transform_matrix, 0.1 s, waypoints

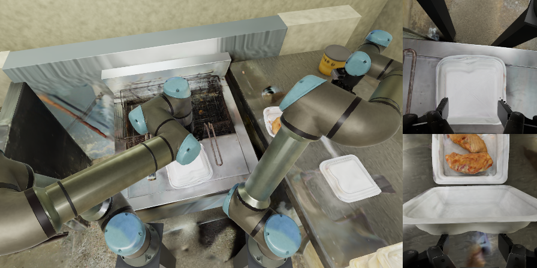R 594 -602 188, -1 6 -100, 100 9 0, 68. L 319 70 203, -7 -2 -100, -30 95 0, 69. Camera -150 -7 982, 57 2 -82, 1 -100 -1
right matrix: -0.086 0.996 -0.007 0.594 0.994 0.087 0.062 -0.602 0.062 -0.001 -0.998 0.188; gripper: 0.068
left matrix: -0.950 -0.304 -0.068 0.319 -0.303 0.953 -0.023 0.070 0.072 -0.001 -0.997 0.203; gripper: 0.069

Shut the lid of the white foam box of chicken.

right matrix: -0.077 0.997 -0.008 0.592 0.992 0.077 0.104 -0.579 0.104 0.000 -0.995 0.189
left matrix: -0.950 -0.304 -0.067 0.319 -0.303 0.953 -0.022 0.070 0.071 0.000 -0.998 0.203
